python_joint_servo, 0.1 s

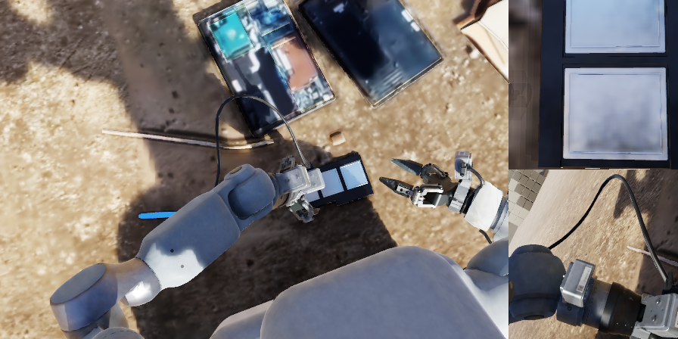R joints -81 8 -36 103 109 40 -52, 222 -230 298, 69 70 -19, 31 -52 -80, 101. L joints 34 -70 54 -77 -8 31 26, 262 -125 29, -2 -49 -87, -100 4 1, 101. Camera 130 62 1452, 15 -6 -99, -35 -94 0
right.servo_j([-1.406, 0.142, -0.631, 1.793, 1.910, 0.693, -0.908])
right.gripper.move(0.101)
left.servo_j([0.598, -1.230, 0.945, -1.341, -0.148, 0.540, 0.448])
left.gripper.move(0.101)

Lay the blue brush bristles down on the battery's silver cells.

left.servo_j([0.567, -1.150, 0.937, -1.456, -0.157, 0.569, 0.486])
left.gripper.move(0.060)
